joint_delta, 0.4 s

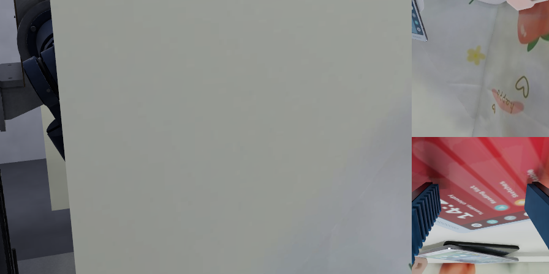R joints 114 -95 27 94 24 -68 -7, 307 17 25, 18 62 -76, -97 26 -2, 49. L joints -149 -120 41 -36 -20 74 -97, 581 -10 169, 21 -94 -27, 94 27 -20, 92. Camera -90 -1455 742, 28 88 -37, 95 -30 0

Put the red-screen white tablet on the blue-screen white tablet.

R495499496506486494509501
